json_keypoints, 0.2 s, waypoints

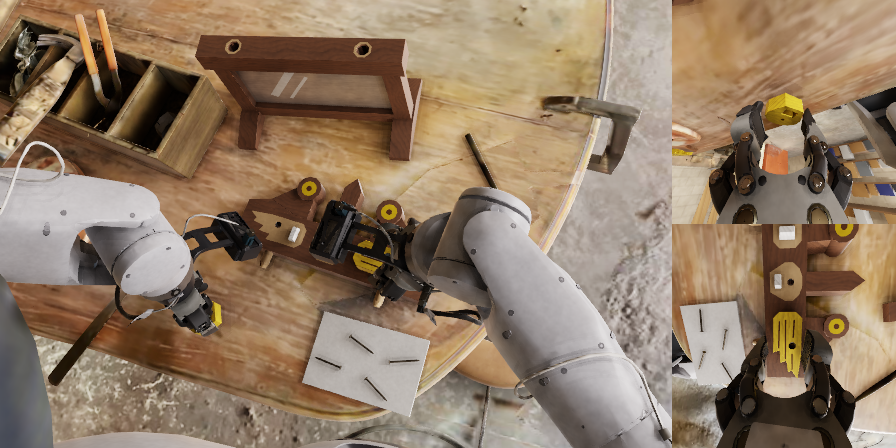R 372 24 44, 5 56 -82, 99 -11 -1, 48. L 247 257 42, -15 10 -98, -58 -82 0, 49. Camera 179 -161 851, 26 30 -92, 27 -94 -23
{"right": {"points": [365.9, -43.8, 142.6, 338.2, 27.6, 44.1, 406.2, 20.3, 43.4]}, "left": {"points": [265.4, 244.6, 159.5, 227.3, 228.7, 41.6, 267.1, 285.3, 41.4]}}

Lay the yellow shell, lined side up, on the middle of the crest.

{"right": {"points": [367.8, -43.7, 144.2, 337.6, 28.5, 45.8, 411.9, 20.3, 45.4]}, "left": {"points": [269.0, 245.3, 181.2, 249.5, 238.8, 62.1, 265.8, 261.5, 61.5]}}
